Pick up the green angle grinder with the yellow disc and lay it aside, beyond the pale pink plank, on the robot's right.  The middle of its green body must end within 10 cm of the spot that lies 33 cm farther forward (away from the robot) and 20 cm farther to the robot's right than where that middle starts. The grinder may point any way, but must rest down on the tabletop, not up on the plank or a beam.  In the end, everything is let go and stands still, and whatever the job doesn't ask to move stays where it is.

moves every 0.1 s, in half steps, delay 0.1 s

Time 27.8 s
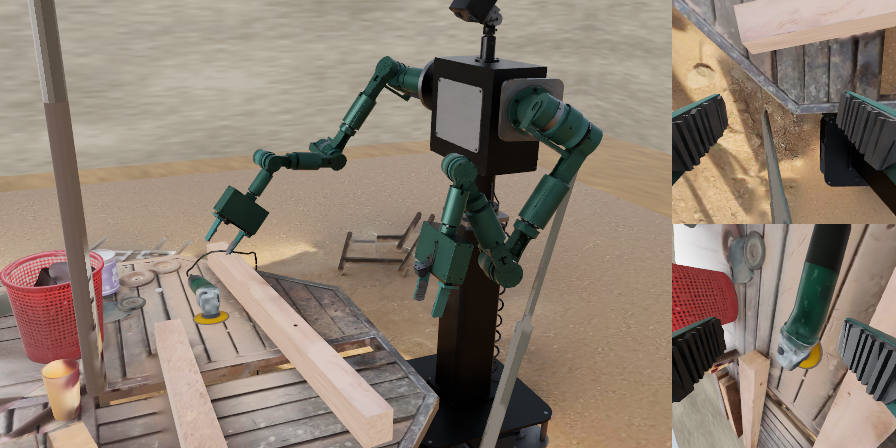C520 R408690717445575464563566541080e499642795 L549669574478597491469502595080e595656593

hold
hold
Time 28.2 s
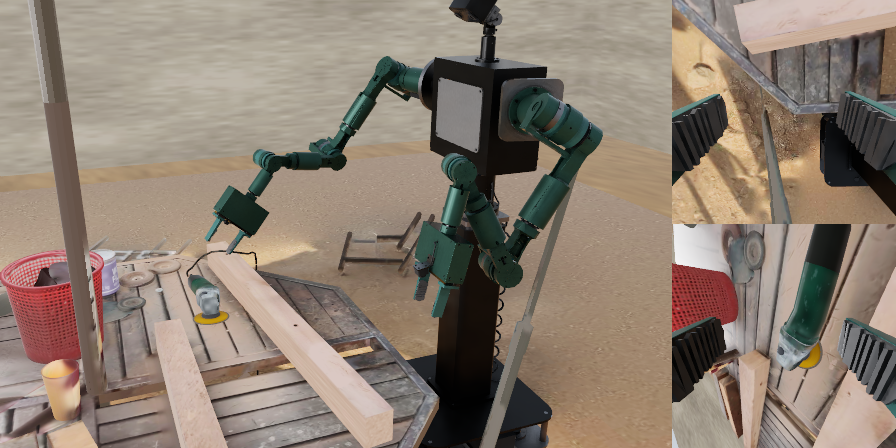C520 R408690717445575464563566541080e499642795 L549669574478597491469502595080e595656593

hold
hold
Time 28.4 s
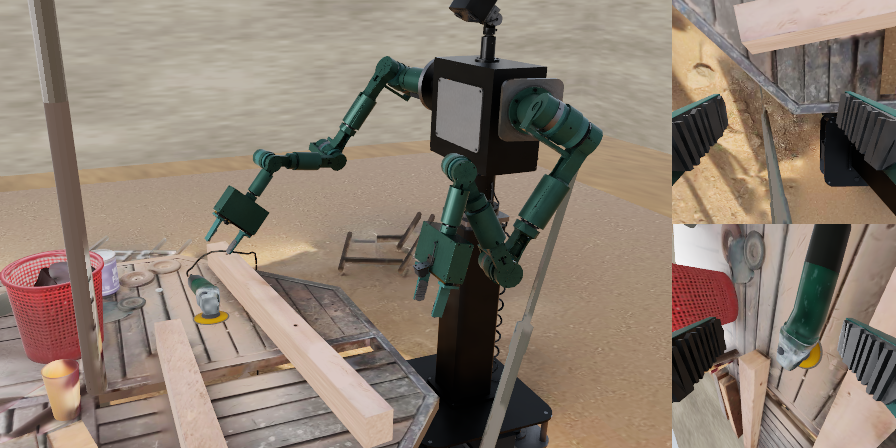C520 R408690717445575464563566541080e499642795 L549669574478597491469502595080e595656593

done
